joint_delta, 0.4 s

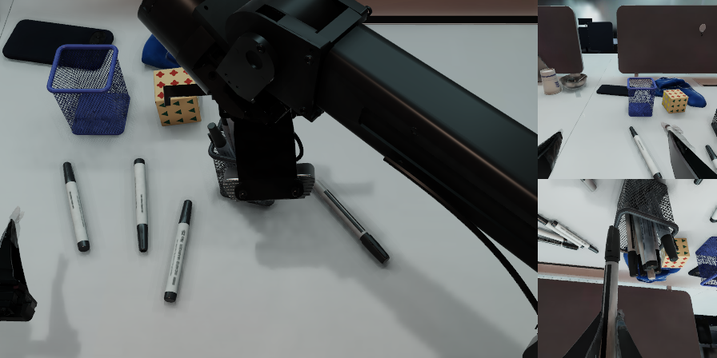R joints 50 114 120 -68 32 -141, 381 1 213, 61 -4 -79, -2 100 -7, 12. L joints 1 2 1 4 2 0, 247 291 159, 100 -3 -1, -3 -100 1, 88. Camera -24 -16 687, 53 3 -85, 1 -100 -2

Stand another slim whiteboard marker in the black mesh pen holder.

R482592609484479482488
